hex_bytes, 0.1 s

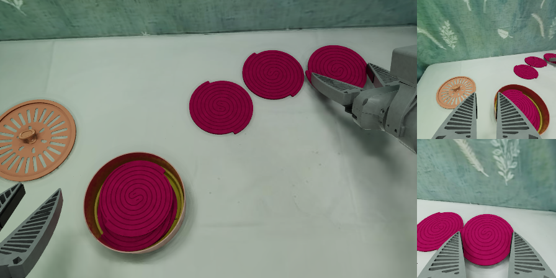R 256 511 358, -16 58 80, 98 1 20, 102. L -221 392 90, 11 57 81, 99 1 -15, 42. Camera 538, -1 92 40, 100 1 0

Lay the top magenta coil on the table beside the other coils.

8037F97FF8008008002AC8028108017FB8017FAA1E
